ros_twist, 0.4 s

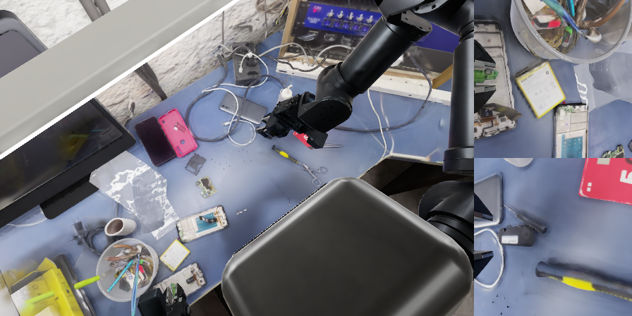R 380 -227 53, 40 21 -89, -47 88 0, 33. L 132 264 53, 50 -14 -86, -26 -97 0, 19. Camera 162 33 853, 22 -15 -96, -58 -82 0

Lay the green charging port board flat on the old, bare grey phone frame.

right_twist: {linear: {x: 0.000, y: 0.000, z: 0.000}, angular: {x: 0.00, y: 0.00, z: 0.00}}
right_gripper: {position: 0.033}
left_twist: {linear: {x: 0.000, y: 0.000, z: -0.034}, angular: {x: 0.00, y: 0.00, z: 0.00}}
left_gripper: {position: 0.000}
